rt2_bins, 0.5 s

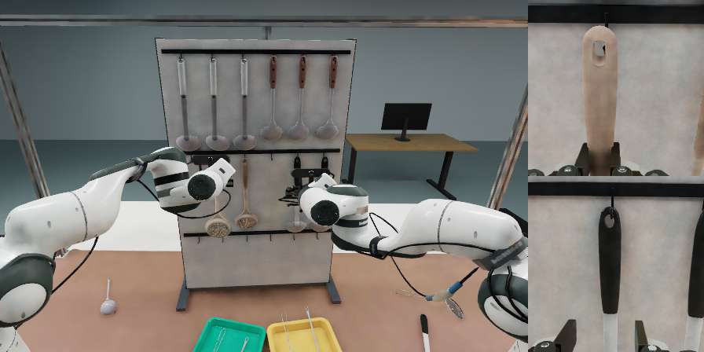R 599 -127 596, 97 6 -24, 6 -100 1, 51. L 617 190 606, 93 6 -37, 7 -100 0, 20. Camera -394 -2 1057, 92 1 -38, 2 -100 0

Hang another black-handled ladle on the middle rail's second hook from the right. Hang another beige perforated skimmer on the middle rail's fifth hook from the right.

0 128 128 128 128 128 128 107 128 128 128 128 128 128 255
